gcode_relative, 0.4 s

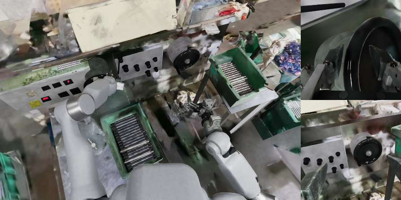R 540 -204 211, 96 17 -24, 17 -98 0, 88. L 773 304 -17, 65 17 -74, -76 21 -62, 39. Camera 34 27 1129, 45 0 -89, 0 -100 0

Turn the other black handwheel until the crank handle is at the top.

T2 G91 G1 X0.9 Y0.9 Z0.4 A0.2 B-0.2 C0.0 S44.3
